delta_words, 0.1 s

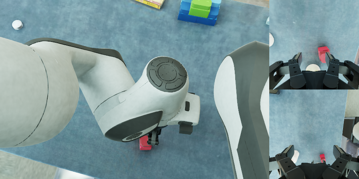R 242 563 180, 0 100 -2, -24 -2 -97, 85. L 51 773 195, -1 100 -2, -13 -2 -99, 52. Camera 865, 0 93 36, 100 0 0

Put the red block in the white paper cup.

L left 21 down 6 near 31 tipaway 1 ccw 9 open 1
